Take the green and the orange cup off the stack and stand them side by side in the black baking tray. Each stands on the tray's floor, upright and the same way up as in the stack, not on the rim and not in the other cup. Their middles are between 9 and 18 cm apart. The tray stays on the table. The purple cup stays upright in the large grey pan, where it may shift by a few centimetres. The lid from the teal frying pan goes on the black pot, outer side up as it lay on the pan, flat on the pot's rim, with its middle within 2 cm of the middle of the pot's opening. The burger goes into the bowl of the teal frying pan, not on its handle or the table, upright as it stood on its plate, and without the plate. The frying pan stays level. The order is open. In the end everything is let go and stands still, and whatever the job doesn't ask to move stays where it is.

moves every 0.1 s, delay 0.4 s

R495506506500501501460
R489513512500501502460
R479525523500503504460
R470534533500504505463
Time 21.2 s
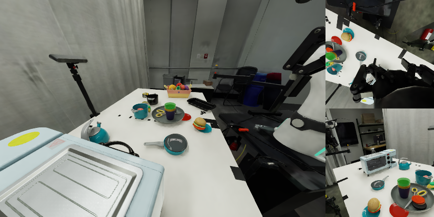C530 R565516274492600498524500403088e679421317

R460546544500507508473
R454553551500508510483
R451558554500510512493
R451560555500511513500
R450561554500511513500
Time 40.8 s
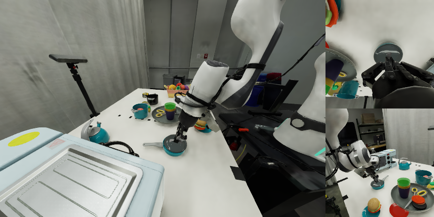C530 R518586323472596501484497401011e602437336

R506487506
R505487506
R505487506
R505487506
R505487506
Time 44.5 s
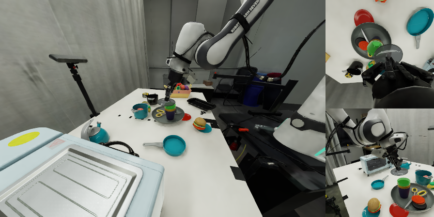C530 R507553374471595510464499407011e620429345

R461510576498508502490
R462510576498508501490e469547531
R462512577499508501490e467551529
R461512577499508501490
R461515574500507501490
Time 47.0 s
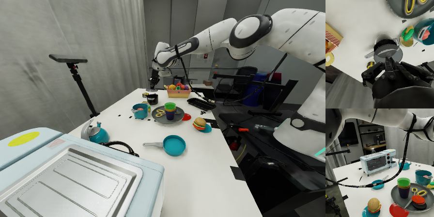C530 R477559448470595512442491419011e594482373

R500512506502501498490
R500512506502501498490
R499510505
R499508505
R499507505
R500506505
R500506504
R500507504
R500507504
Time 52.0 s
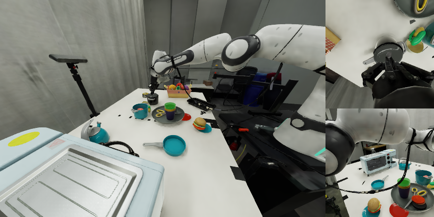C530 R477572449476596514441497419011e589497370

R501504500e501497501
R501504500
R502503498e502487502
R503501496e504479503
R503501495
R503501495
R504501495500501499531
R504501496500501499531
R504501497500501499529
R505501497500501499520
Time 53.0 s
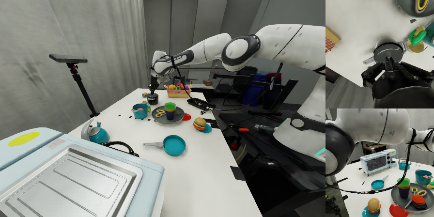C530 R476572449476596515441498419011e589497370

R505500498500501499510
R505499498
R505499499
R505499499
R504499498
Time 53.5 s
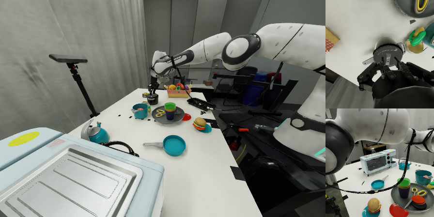C530 R476573448476596514442497419041e590496370

R504499498
R504499498
R504499498
R504499498
R504499498
R504500496
R502502495
R501504494
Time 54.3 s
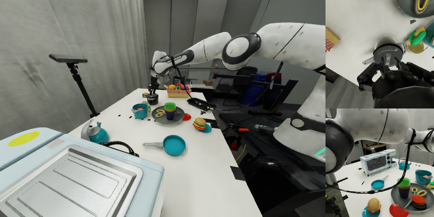C530 R477573449476596515442498419041e590495370

R501505494
R500505494
R500505494
R500504495
R500504495
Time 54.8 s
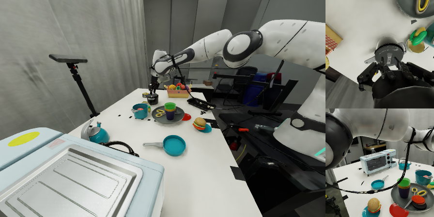C530 R477571449476596516441499419041e590493370

R500504495
R499504495
R499504494
R499504494
R499504494
R499504494
R499504494
R499503495
R499502497
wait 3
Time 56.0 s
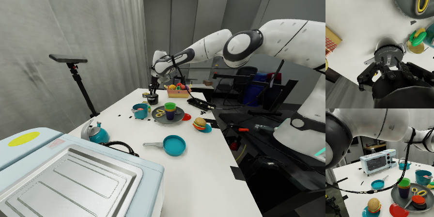C530 R478572449477596515441498419041e590492371

R500491499500500500540
R500482499500500500540
R505475490500500500540
R510472482499500500534
R522474464499499498525
R533476449498498497515
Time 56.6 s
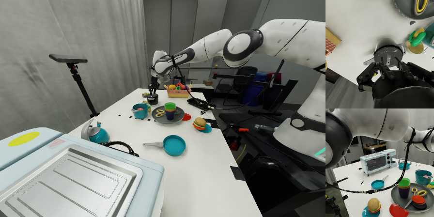C530 R477572448476596515441498419049e591491370

R544482432496496493506
R558495412493493488500
R567514395490491484500
R571527387489489482500
R572531387489488481500
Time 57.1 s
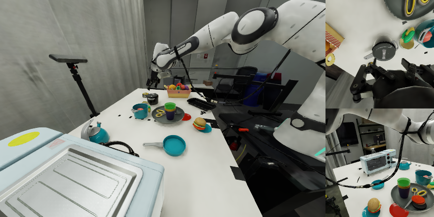C530 R478558444473595517441498420088e594474369

R568521395491488483500
R556504411494490487500
R548493423495491490500
R538492436497493493500
R530495446497494495500e515474474
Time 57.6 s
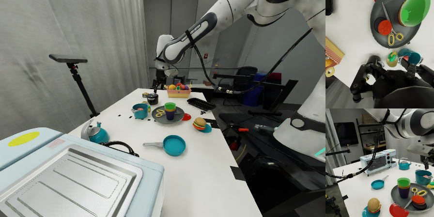C530 R496559413487599506448499415088e604449361

R519501461498495497500e508484481
R508505473499496499500
R498502484501496501500
R491499491501496502500
R487496495501496502500
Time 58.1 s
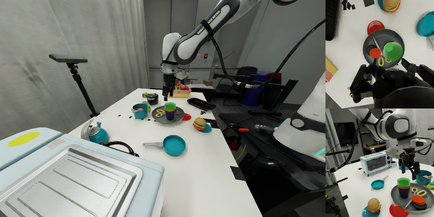C530 R513561388499600499454499411088e610437352

R485494496501497502500
R484493496501496502500
R484493495501496502500
R484493495501496502500
R484493495501496502500
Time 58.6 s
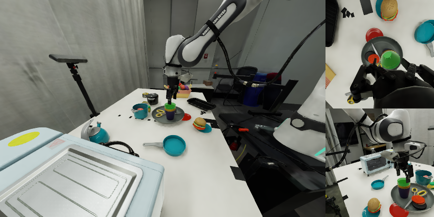C530 R518564384501600499455499411088e612435350

R484493495501496502500
R484493496501496502500
R486494497501497502500
R489495499500497502500
R491497501
R492498502
R493498502
R493498502
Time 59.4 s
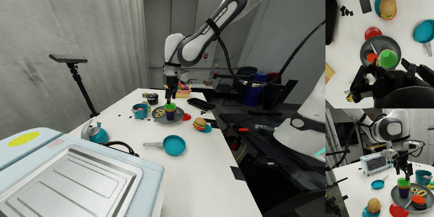C530 R516563382500600499456499410088e611435349

R493498502
R493498501
R493498501
R493499501
R494499501
R494499501
R494499501
R494499501
R494500501
R495500500
R496501499
R497502499
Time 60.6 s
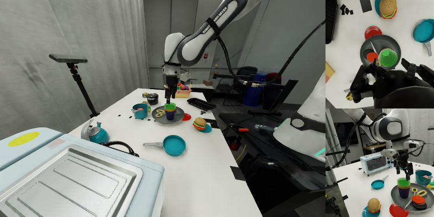C530 R515562382500600500456499410088e611435349

R497502499
R496508499
R495513499
R494518499
R494520500
R494520501
R495515502
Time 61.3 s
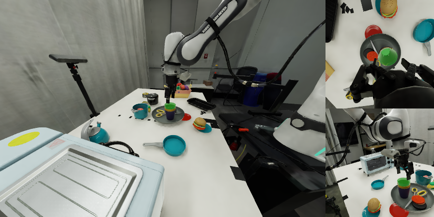C530 R515562383499600500457499410088e611435349

R495513503
R496512503
R496511503
R497510503
R497510504
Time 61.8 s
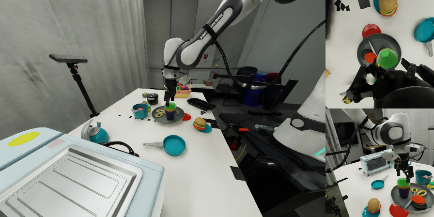C530 R514567382499600498457497410088e609437351

R498508503
R499506503
R499505503
R499505503
R499505503
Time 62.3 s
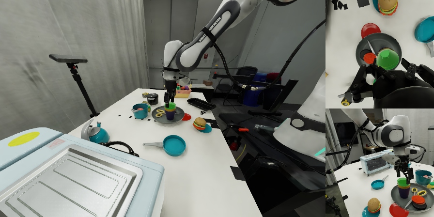C530 R514569381499600497457497410088e609438352

R499505503
R499504502
R499503502
hold
hold
hold
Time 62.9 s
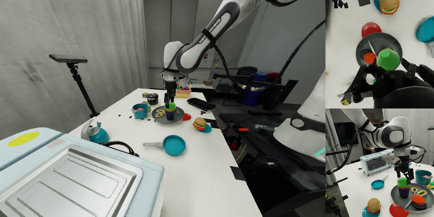C530 R514570382499600498458498409088e608439352

R499499501501502500460
R499499500501502500460
R499500500500501500460
R500500500500501500460
R500500500500501500460
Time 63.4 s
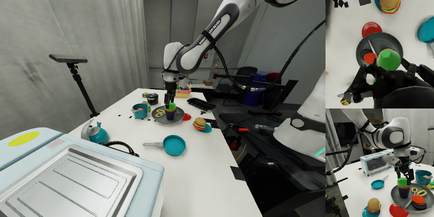C530 R514571382499600499459498409086e608439352

R500500500500501500460
hold
hold
hold
hold
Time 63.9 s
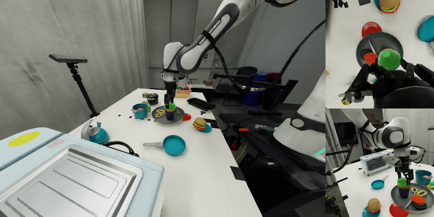C530 R514571382499600499458499409079e608439352

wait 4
R502491499
R503482499
R504464499
R505448498
R507437496
R509432494
R517441498498498498490
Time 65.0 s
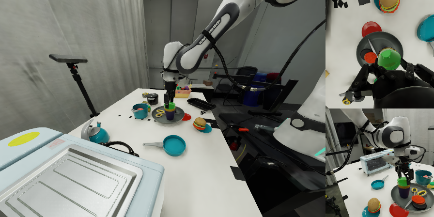C530 R513570383498600500457499410079e608438351

R525452502497498498490
R540469511497498498490
R553482517497498498490
R570495522497497498490
R581503525497497499490
